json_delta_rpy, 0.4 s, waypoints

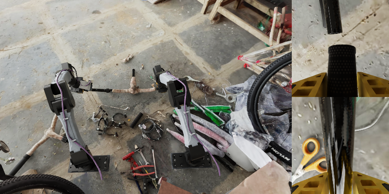R 528 -175 71, 25 -19 -95, -97 -5 -24, 22. L 504 397 143, 23 -11 -97, -96 14 -25, 31. Camera -130 -30 1123, 49 -1 -87, -3 -100 -1

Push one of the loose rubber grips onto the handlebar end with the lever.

{"right": {"rotation": {"roll": 0.0, "pitch": 0.1, "yaw": 0.0}, "grip": 0.00}, "left": {"position": {"x": 11.0, "y": -2.0, "z": -15.3}, "rotation": {"roll": -0.2, "pitch": -1.0, "yaw": 2.2}, "grip": 0.00}}
